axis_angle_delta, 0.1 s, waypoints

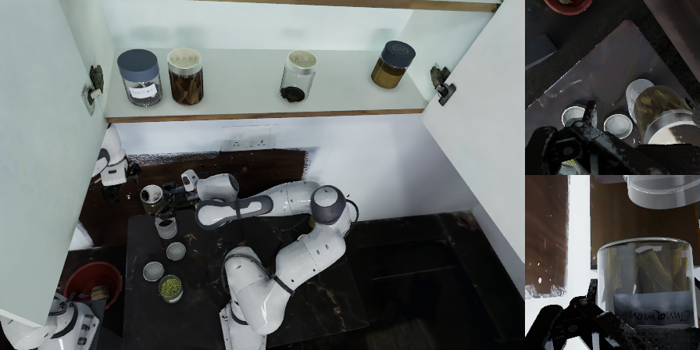R 370 40 187, 1 88 -47, -100 1 0, 80. L 365 112 287, 0 0 -100, 84 -55 0, 88. Camera -251 -199 1277, 57 -15 -81, -8 -99 12

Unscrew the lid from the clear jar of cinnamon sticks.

right position: 0.0 2.5 -1.1; rotation: -0.88 -0.25 -0.41 0.4; gripper: 6.0
left position: 0.1 -1.4 0.5; rotation: -0.01 -0.01 -1.00 7.8
